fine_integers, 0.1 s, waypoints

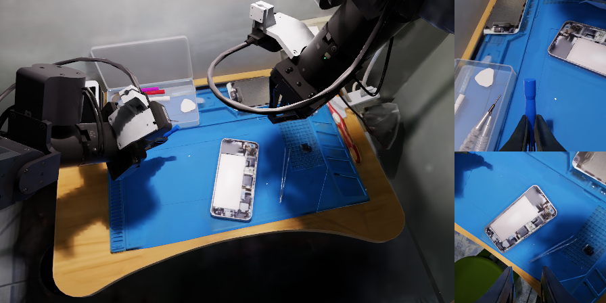R 297 -92 176, 1 33 -94, 65 -72 -25, 24. L 314 94 74, 41 -66 -63, -91 -38 -19, 7. Camera 53 2 548, 44 -4 -90, -4 -100 3
29723,-9248,17560,-26477,-9723,-1796,2400,31449,9411,7440,20769,-15225,11378,723

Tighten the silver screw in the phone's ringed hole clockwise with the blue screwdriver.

29919,-3448,15790,-25591,-8658,500,2405,30050,7946,8887,20269,-12560,12921,184
